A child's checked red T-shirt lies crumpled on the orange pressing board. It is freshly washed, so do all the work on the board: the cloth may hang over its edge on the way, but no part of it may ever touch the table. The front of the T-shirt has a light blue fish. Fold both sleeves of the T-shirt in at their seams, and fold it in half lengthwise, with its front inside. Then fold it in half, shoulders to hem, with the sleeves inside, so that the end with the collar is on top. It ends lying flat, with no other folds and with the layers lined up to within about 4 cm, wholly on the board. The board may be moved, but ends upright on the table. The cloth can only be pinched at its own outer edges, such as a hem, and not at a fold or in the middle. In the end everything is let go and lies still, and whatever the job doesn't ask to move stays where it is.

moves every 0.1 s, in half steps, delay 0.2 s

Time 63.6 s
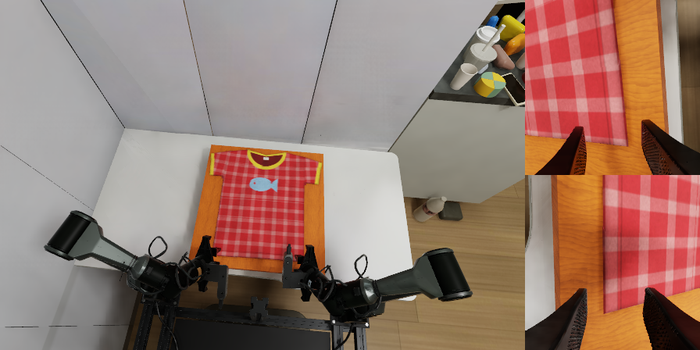C562 R535739295476582552507448585039 L473738300533582547494551414039

R505484488 L495484488
R510470473 L488470475
R519450488498518500500 L481448490491482493500
R523432508494538505500 L479434508483462485500
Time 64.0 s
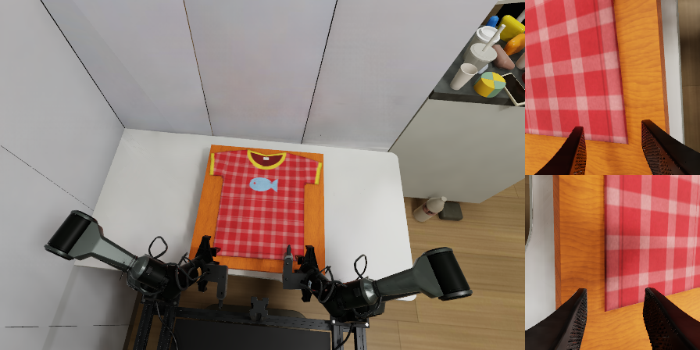C562 R536739295477582552505447585039 L472737300532582548493552415039

R531438558492568505500 L477440558482432483500
R538452595492590503500 L476452598487410489500
R543470623492602503500 L477470626490398499500
R542482633490606503500 L478480636490396505500
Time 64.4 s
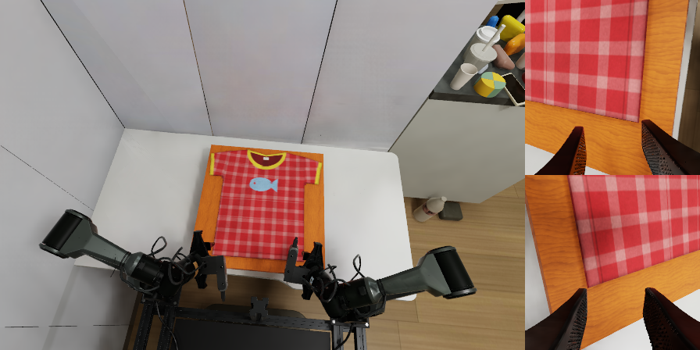C562 R540730299490583555526449582039 L469729305524583550516548414039

R541492643487604511500 L480494644486400501500
R537500649488600521500 L483500650485402493500
R533506654491590533500 L487508656484408479500
R530512658495584539500 L494510657487416467500
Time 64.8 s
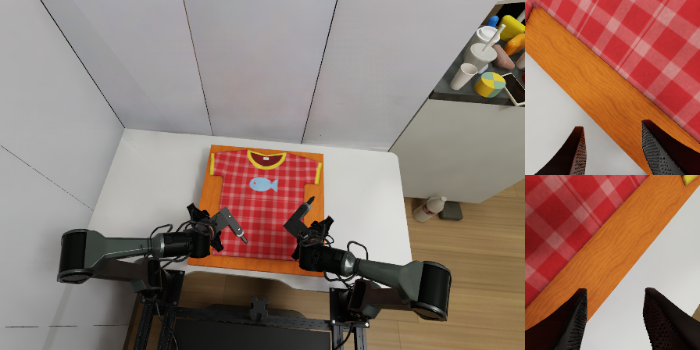C562 R549727321523585547569452553039 L464726329489586550562545436039

R528516662502574544500 L496516659492426459500
R528520664506568546500 L498520661498432456500
R526524664510558545500 L498526663502440456500
R526526664514552545500 L500528663506446455500
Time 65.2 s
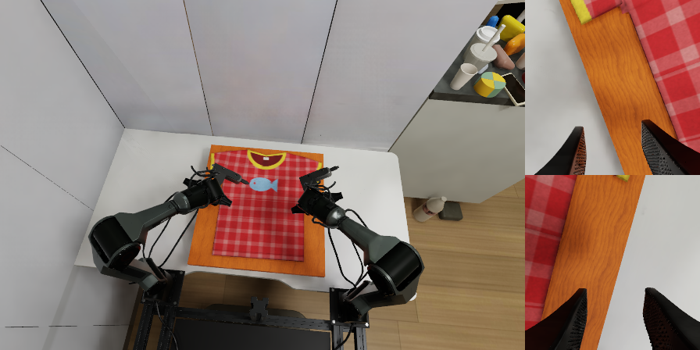C562 R556731346528591530593467514039 L459729355479591535591532472039

R523530649515542539500 L501530646506456459500
R520530635515536535500 L503530630509464463500
R513526603512526527500 L507528598508474471500
R509522582512518521500 L509526576506480477500
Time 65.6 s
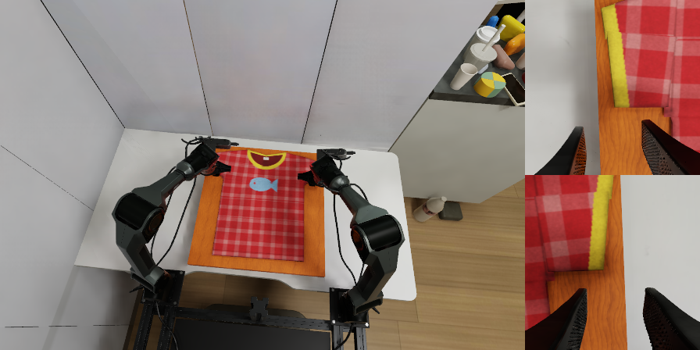C562 R562738370517595526598487484039 L456737380487595530599513502039

R503508552509510515500 L512512545505490484500
R499496534509504509500 L512498525505494490500
R496486522509502507500 L513488515505498492500
R496482520510500505500 L511484513507500493500
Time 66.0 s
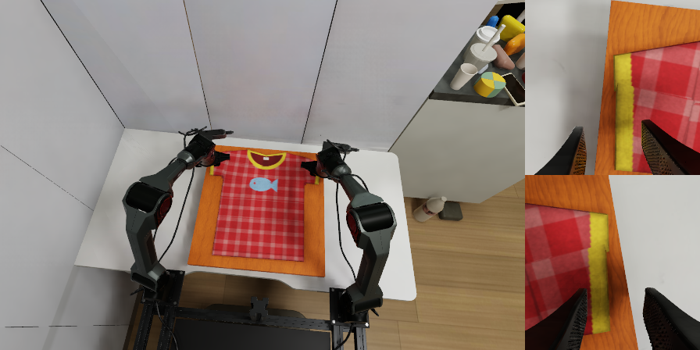C562 R564744379512596526596495473039 L455743390492595529599504512039

R496482520510500505500 L511484513505500494500
R496482520508500505500 L511486511505500494500
R497484516508500503500 L509488509506500495500
R499488510 L505492506
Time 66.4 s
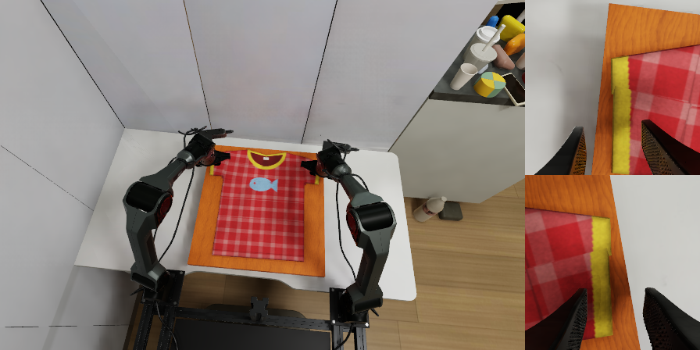C562 R564744380511596527596497473039 L456742390494595530599503512039

R500494504 L502494504
R500496502 L502494502
R502496500 L500494500
L500494500
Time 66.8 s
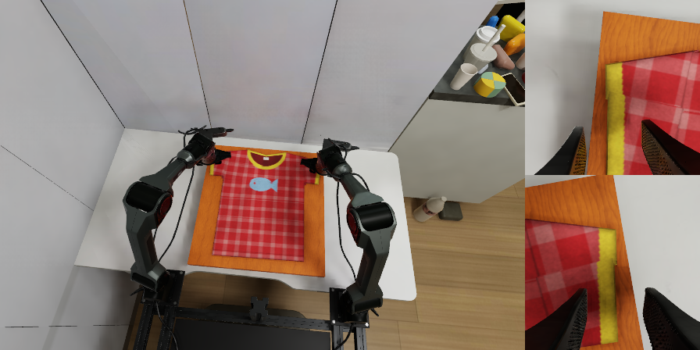C562 R563743382510595529596499473039 L457742391495595531599501512039

L500496500
L500496500
hold
hold
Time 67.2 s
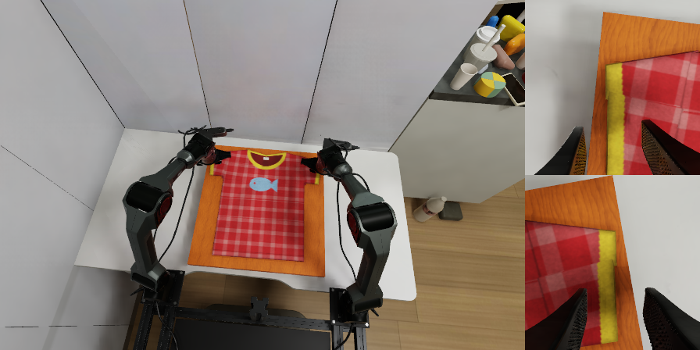C562 R563742382509595530596499473039 L457742391495595531599501512039

hold
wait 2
R496524498 L506522499
R490546499498500500500 L510544499
R490548499 L510548497
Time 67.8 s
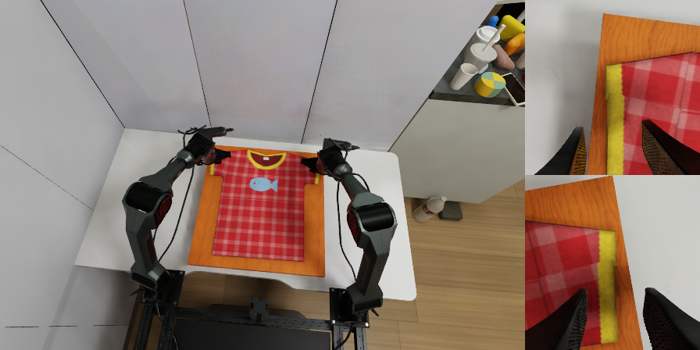C562 R563742382509595530596499473039 L457741392495595532599501512039

R492546499 L506548495
R496532496496500500461 L501536494496500502460
R496520498498500500461 L500526496496500502460
R496514498498500500475 L500520496496500502475
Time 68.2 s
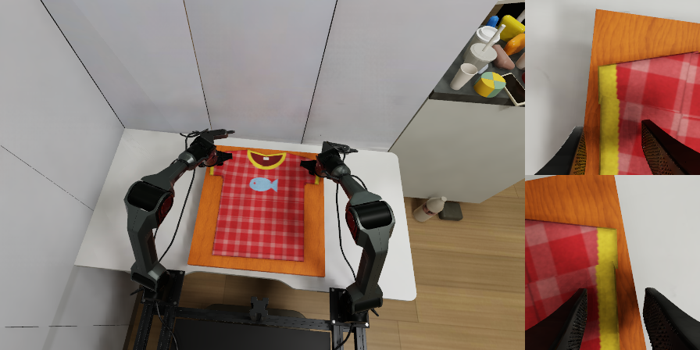C562 R563747382509595530596499472032 L458745392497594533599499513032

R494514497498500500488 L499520494496500502489
R496514496498500498488 L499520494496500502489
R496514496498498498488 L499518494496500502489
R496510496 L498516496
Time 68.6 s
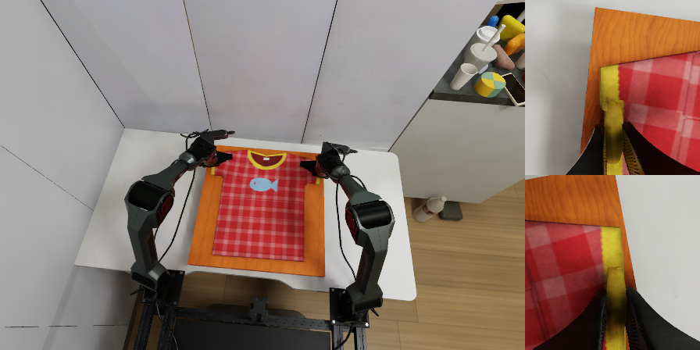C562 R563748382509595530596500472012 L458746392497594533599499513011

R494508499 L500510496
R496506498 L500506498
R496506498 L500504498
R496506498 L500504498
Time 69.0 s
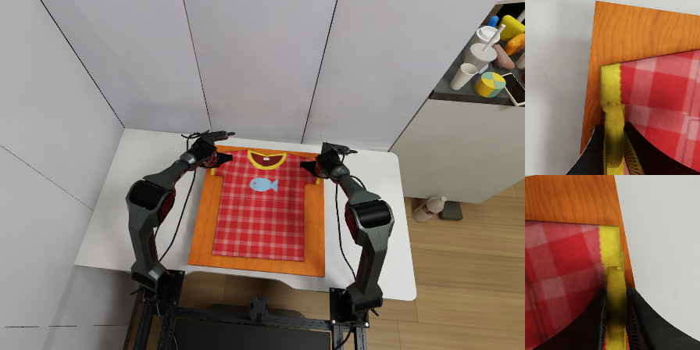C562 R564748382510595530596499472012 L458747392496595532599500513011

R496506498 L500504498
R496506498 L500504498
R496504498 L500504498
R496504498
R498504498
R496504498
R498504498
R496490498502500500490 L502490498502502502490
R496478498506498497490 L504476500506502503490
R492458501509496493490 L508456499511504507490
R490438501513494491490 L512438499515506507490
R486422501515492489490 L518422498519508508490
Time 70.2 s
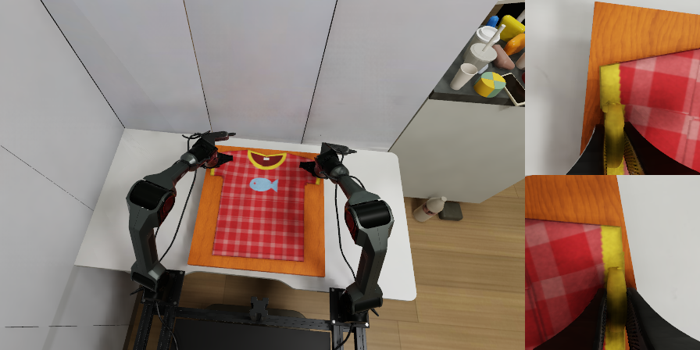C562 R563748382511594531596498473012 L458747392495594533599501512011

R488410505517492488490 L524412502521510508490
R482412506517492486490 L532412503519512508490
R478414506515492487490 L537414505517512509490
R469420509513492485490 L545420504517512509490
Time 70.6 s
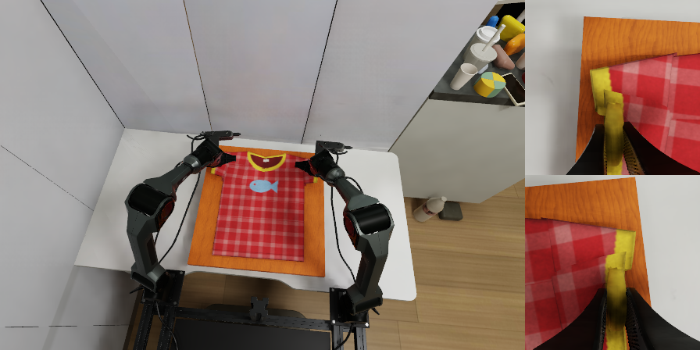C562 R559741382514592537598494479012 L461740391491592539600507507011

R465426509513492485490 L549428504517512511490
R461438509511494485490 L552440503515510511490
R459452510509496483490 L556452503513508511490
R459468510505498484490 L556470503509506511490
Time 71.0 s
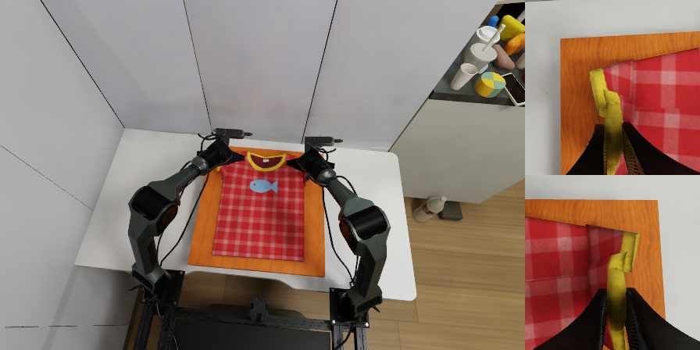C562 R550734383517589543598488487012 L470732390488589545599513499011

R459478510503498486490 L556484501505506512490
R471488509501500488490 L546494502503504510490
R479496508501500492490 L538502503503504506490
R493496509501502494490 L525502506
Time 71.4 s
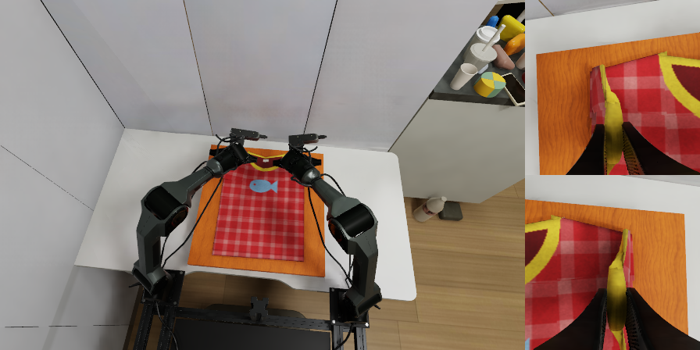C562 R540733384521587545598481492012 L480731390485586548598520494011

R501494508504504496490 L515500507504500502490
R511484509504506496490 L507490507
R515476509504506498490 L503482508
R517474509504506498490 L501476508
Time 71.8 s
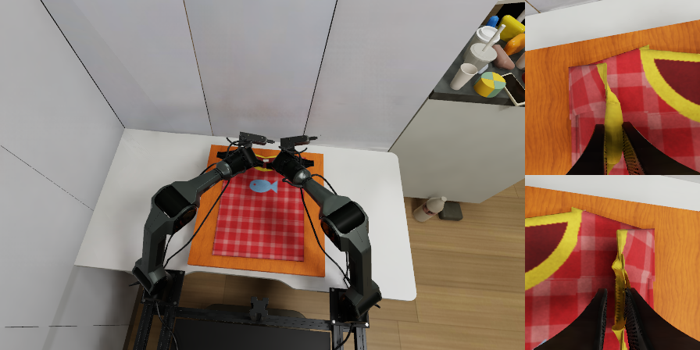C562 R535736384522587544597478495012 L484735389483586547597524492011

R517476507504506498490 L501476510
R517474507504506498490 L501476508
R517474507504506500490 L501478508
R514478505 L498484504
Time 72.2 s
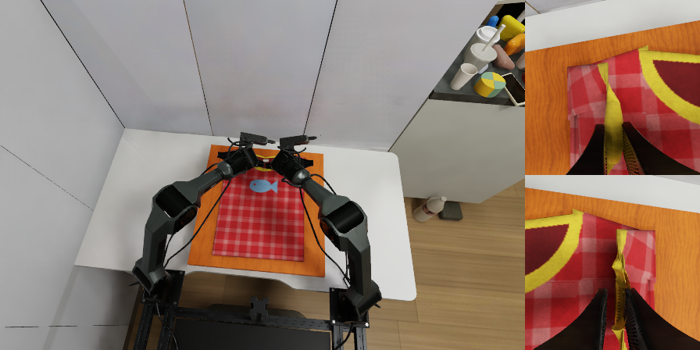C562 R535736384523587544597477495012 L485735389483586548597524493011

R512482505 L498488502
R508484503 L498490500
R506486503 L498492500
R504492504 L498494500
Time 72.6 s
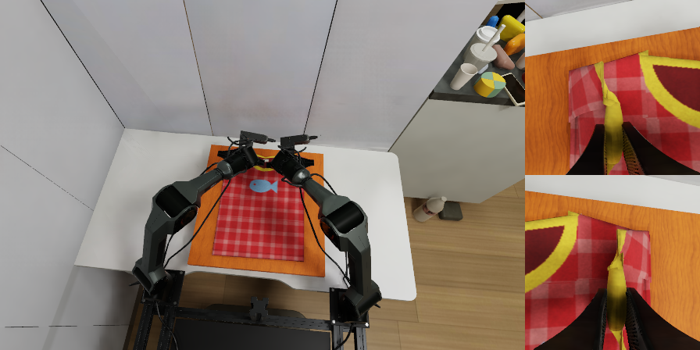C562 R536735384524586544597476493012 L485733390483586549597524493011

R502496502
hold
hold
hold
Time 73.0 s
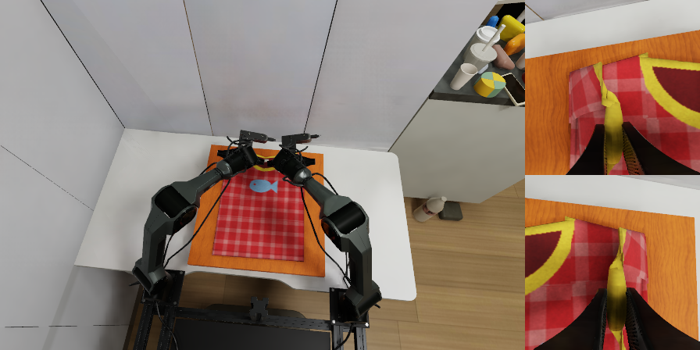C562 R537734385524586545597477492012 L485732390483585549597523493011

hold
R500500500500500500529 L500502500498500500530
R500502500500500500529 L500502500498500500530
R500500500500500500522 L500502500498500500522
R500500500500500500505 L500502500500500500505
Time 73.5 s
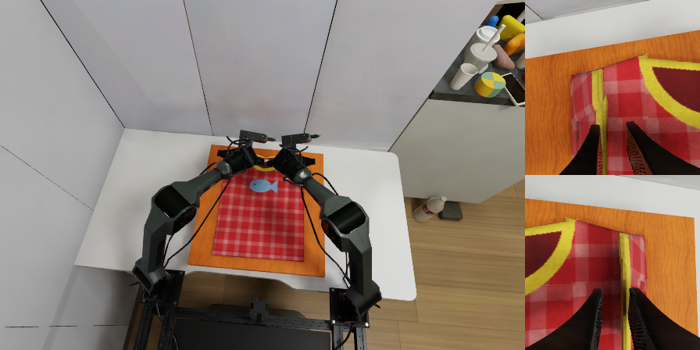C562 R537734385524586545597477492026 L485732390483585549597523493026

hold
hold
hold
R497486490 L505488492
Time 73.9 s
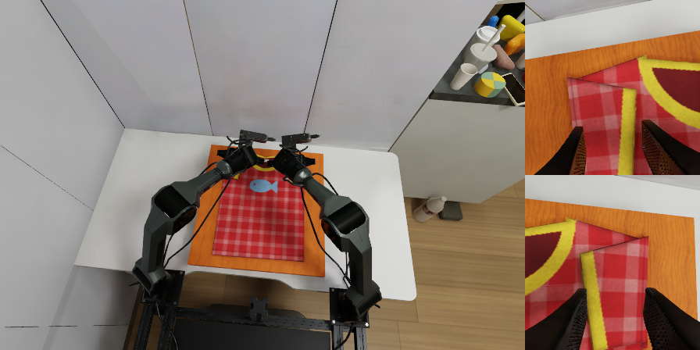C562 R537734385524586545597477492039 L485732390483585549597523493039

R494468482 L511472485
R475452470500500502500 L495450464494508497500
R455446462500500504500 L479432444490514495500
R416462457499498510500 L439444427479526490500
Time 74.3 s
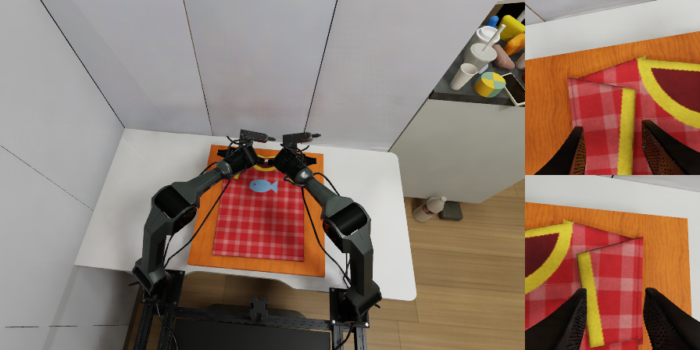C562 R537730384524586546597477491039 L485730389483585549597523493039

R390480455497498516500 L405466418471532488500
R376500457496498520500 L380490418471534484500
R372516459496496520500 L379500420476532482500
R374532459494496521500 L383502424486526479500
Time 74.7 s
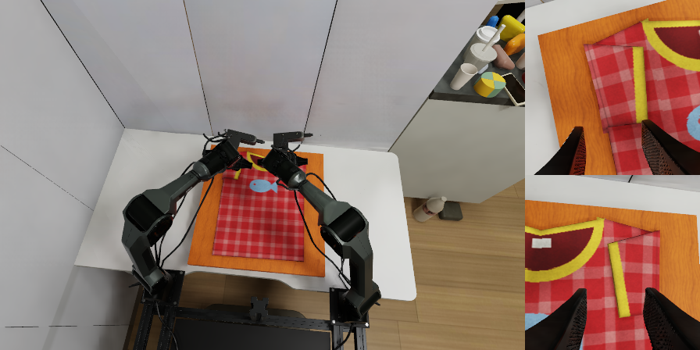C562 R525722379519586548598483491039 L474721378493591540596516479039

R374536459494496521500 L385504426494522476500
R374542461494498521500 L385504428506514475500
R372544461494498519500 L385504430514508479500
R374550461494498519500 L392502435523500484500
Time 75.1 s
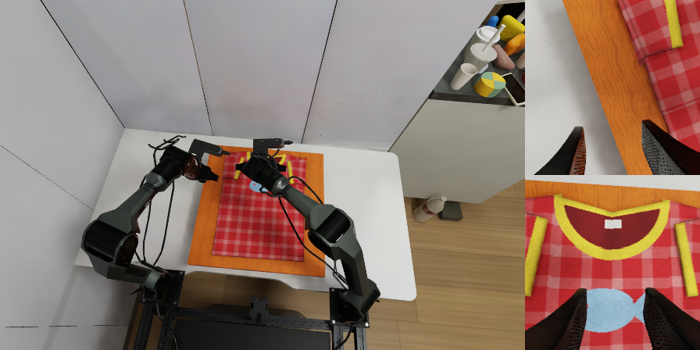C562 R505725374508588547600495493039 L451721364508595531594503466039

R378554460494500519500 L397500443529494489500
R388558462491500517500 L437500465522496494500
R397562465491502517500 L475500488514498497500
R419560469493502511500 L498498502506500497500
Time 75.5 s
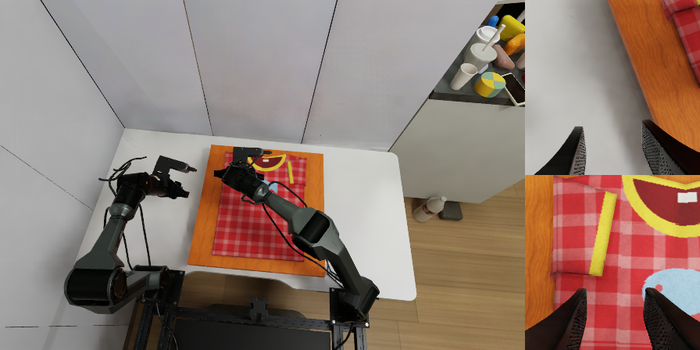C562 R486731369498589547600506493039 L432721353515590540594499467039

R439558473493502507500 L502500504
R466542481494500503500
R483528485
R491516489
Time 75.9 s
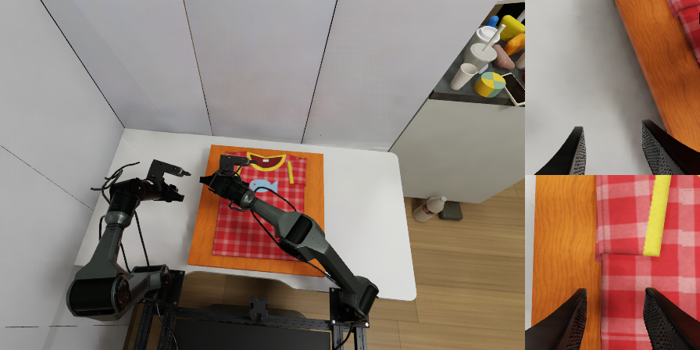C562 R474738366493589545599512491039 L431721352516589543594499467039

R493514489
R493514489
R493514489
R493512491
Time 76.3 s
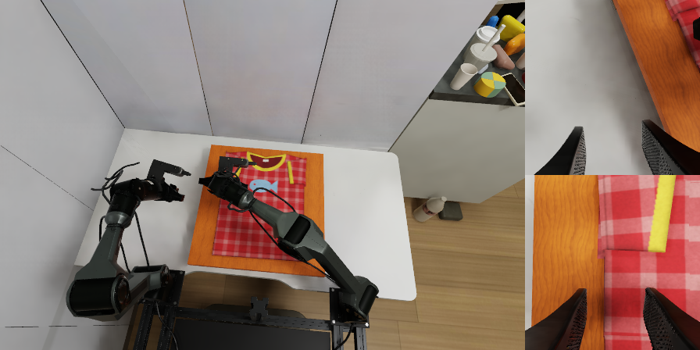C562 R473739366493589544599512491039 L431721352517588544594499467039

R495510492
R497506494
R498500498
hold
